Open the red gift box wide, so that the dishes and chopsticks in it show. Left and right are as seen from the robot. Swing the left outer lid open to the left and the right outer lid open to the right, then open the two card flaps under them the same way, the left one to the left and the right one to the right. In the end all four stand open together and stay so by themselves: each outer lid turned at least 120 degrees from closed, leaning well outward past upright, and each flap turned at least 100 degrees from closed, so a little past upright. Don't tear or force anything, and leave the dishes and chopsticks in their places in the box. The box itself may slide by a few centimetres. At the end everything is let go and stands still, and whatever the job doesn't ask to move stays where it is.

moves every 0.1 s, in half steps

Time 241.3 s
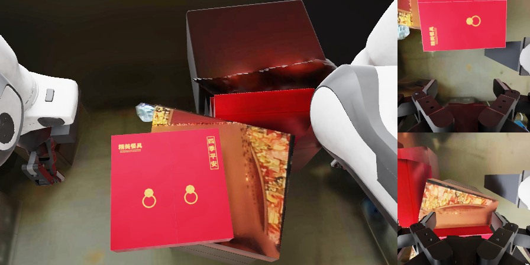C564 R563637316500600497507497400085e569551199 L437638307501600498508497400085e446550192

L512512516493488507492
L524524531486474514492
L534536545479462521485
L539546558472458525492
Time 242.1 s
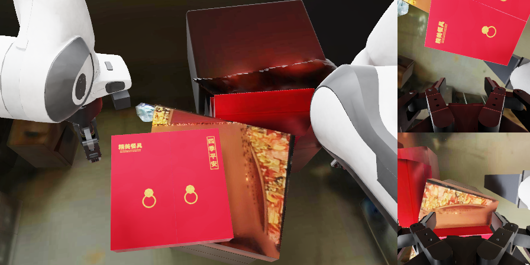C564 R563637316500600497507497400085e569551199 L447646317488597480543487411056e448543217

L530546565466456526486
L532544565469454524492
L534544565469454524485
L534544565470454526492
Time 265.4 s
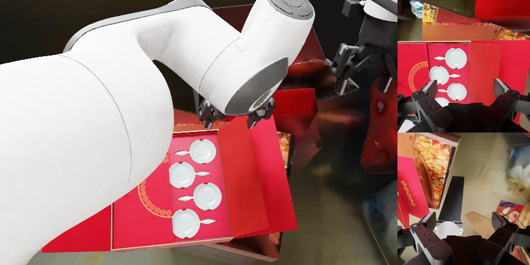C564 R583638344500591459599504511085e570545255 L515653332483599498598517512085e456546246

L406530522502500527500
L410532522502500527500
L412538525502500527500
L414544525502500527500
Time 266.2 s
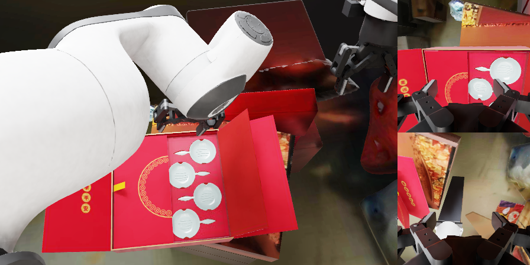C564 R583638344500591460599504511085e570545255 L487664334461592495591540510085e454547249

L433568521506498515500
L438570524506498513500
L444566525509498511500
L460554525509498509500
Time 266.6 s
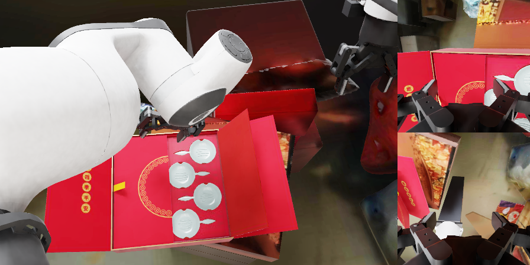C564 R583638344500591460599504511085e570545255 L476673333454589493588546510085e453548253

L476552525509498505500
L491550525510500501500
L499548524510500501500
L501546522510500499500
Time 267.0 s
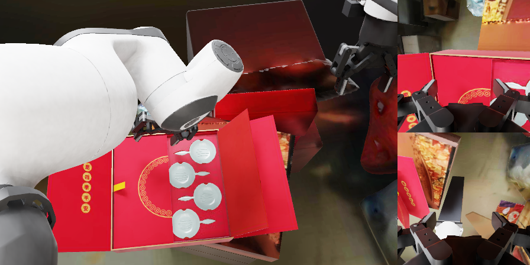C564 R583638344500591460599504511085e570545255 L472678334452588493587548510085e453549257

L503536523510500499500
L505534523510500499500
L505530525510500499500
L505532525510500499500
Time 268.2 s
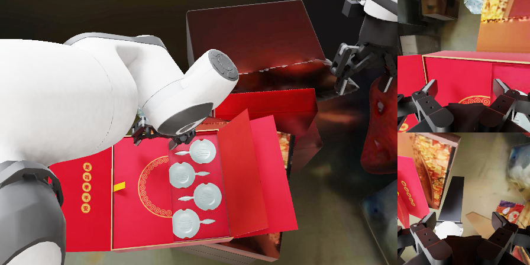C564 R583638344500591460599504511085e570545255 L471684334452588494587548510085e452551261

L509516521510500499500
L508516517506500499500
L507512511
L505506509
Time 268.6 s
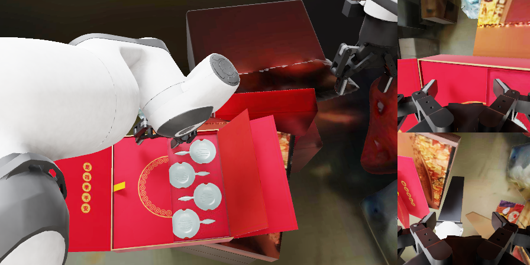C564 R583638344500591459599504511085e570545255 L472686336453588496587548511085e452551262

L503500508
L501496508
L501494506
L499496504
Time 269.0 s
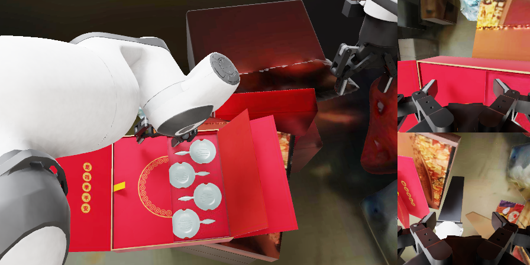C564 R583638344500591459599504511085e570545255 L472686337453588497587547512085e452552263

hold
hold
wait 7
L490498497
L480498495
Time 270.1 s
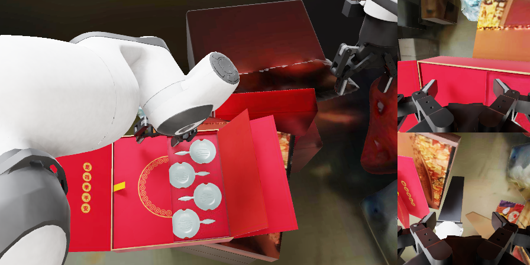C564 R583638344500591459599504511085e570545255 L472686337453588497587547512085e452552263

L477498493
L477498489
L481496479499504504500
L484492470499504508500
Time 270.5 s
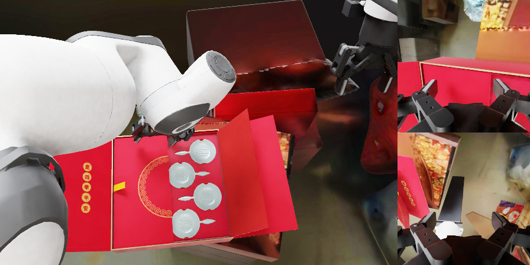C564 R583638344500591459599504511085e570545255 L470686337453588496587548513085e452552263

L483484459498502514500
L485476448498502518500
L488458442499500522500
L492440442503500525500
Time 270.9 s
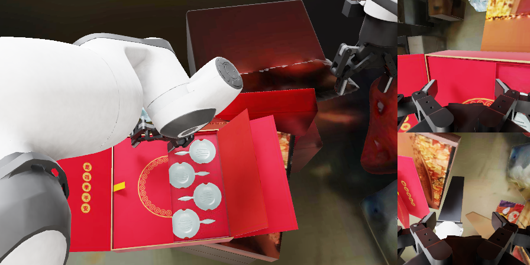C564 R583638344500591459599504511085e570545255 L469684332446584493583555509085e453551262

L484424441505500521500
L474414440506500513500
L458408438507498505500
L446404434506496499500
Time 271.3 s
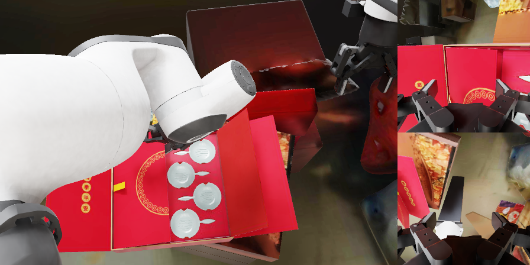C564 R583638344500591459599504511085e570545255 L468676328439579495579561509085e454548255

L426398434503498492500
L412396436502500486500
L401410444502500484500
L397428452504500482500
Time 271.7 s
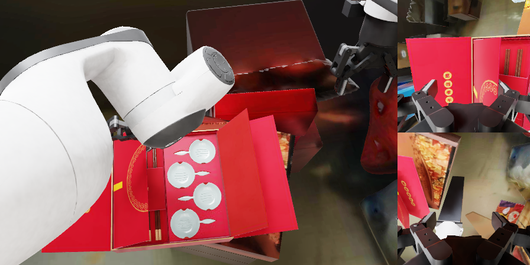C564 R583638344500591459599504511085e570545255 L456660322441581495580559510085e451543235

L409448458504500482500
L414472462505500480500
L416488465505500480500
L421498469505500478500
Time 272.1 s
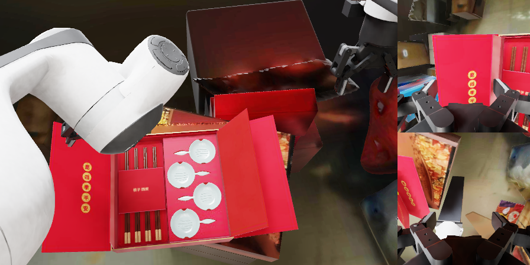C564 R583638344500591459599504511085e570545255 L443654320444583495582556510085e449543222

L419508469505500478500
L417516471507502481500
L443514474506502485500
L457516478506504487500
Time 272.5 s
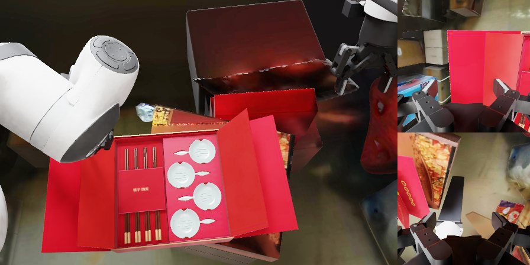C564 R583638344500591459599504511085e570545255 L429656317450587494586550512085e448543217

L468514482508504489500
L484474486509506481500
L492432485510506473500
L496406483511504463500
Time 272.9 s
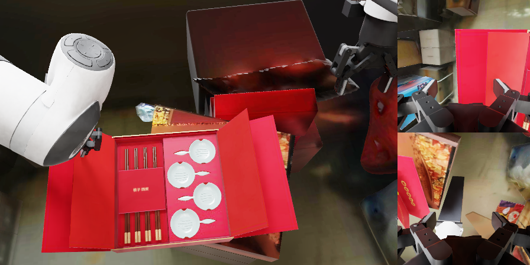C564 R583638344500591459599504511085e570545255 L426654317456590494589544511085e447544213

L496390481512504457500
L491396477512504453500
L489410474513504451500
L489422474511504449500
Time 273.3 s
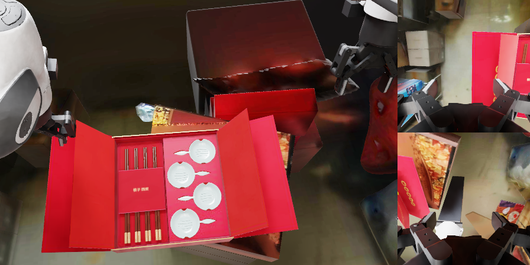C564 R583638344500591459599504511085e570545255 L421639315474597498596526512085e444547201

L489428476509504449500
L502450482507504461500
L513470490506504473500
L525488495504504482500
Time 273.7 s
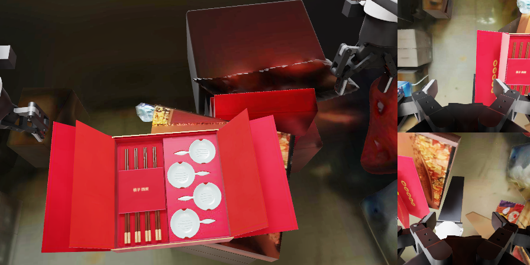C564 R583638344500591459599504511085e570545255 L416631313488599500598511513085e442549195

L533498496504504486500
L531500496504504488500
L527500496504504488500
L519498494503502490500
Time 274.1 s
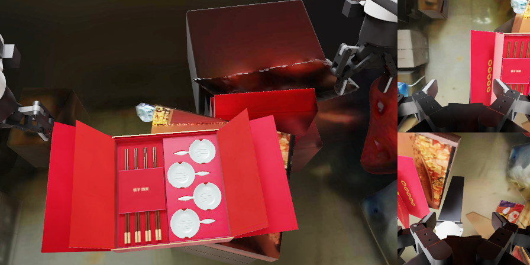C564 R583638344500591459599504511085e570545255 L419631313492600501599508512085e441549195

L511498493503502492500
L505498493
L503500494
L501502494
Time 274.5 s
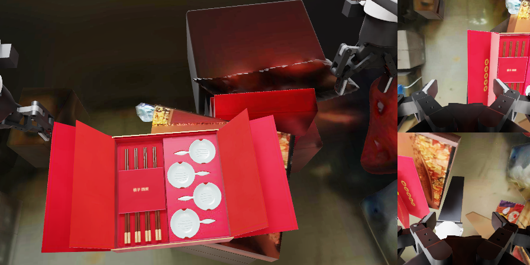C564 R583638344500591459599504511085e570545255 L420631313494600502599505511085e440549194

L503504496
L500504498
hold
hold
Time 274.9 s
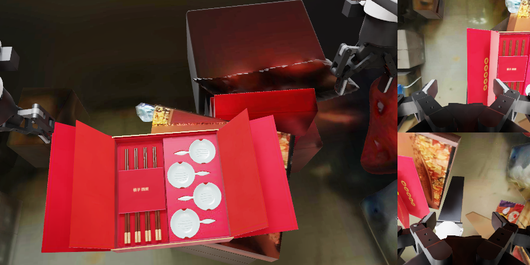C564 R583638344500591459599504511085e570545255 L420631312495600502599505511085e440550193

L499500504
L499500504
L499500504
L499500504
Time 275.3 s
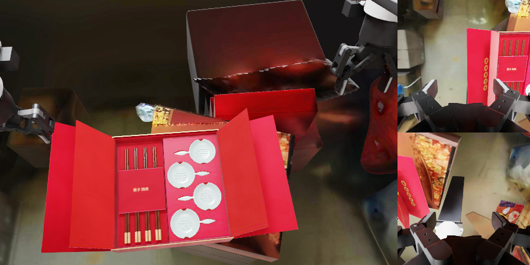C564 R583638344500591459599504511085e570545255 L420631312495600502599505511085e440550193

L499500504
L499500504
L499500504
L499500504
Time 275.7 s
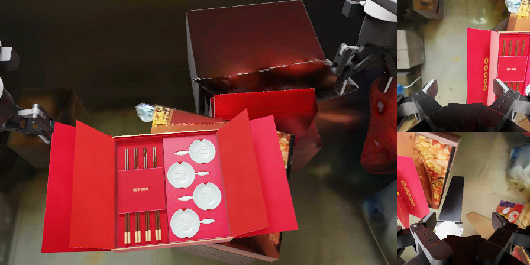C564 R583638344500591459599504511085e570545255 L420631312495600502599505511085e440550193

L499500504
L499500504
hold
hold
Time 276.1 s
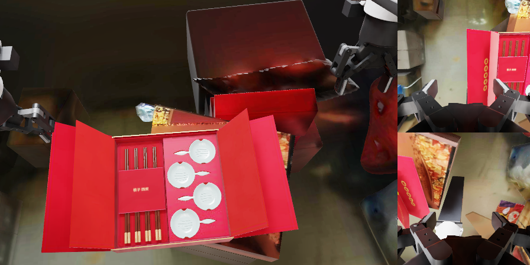C564 R583638344500591459599504511085e570545255 L420631312495600502599505511085e440550193

done
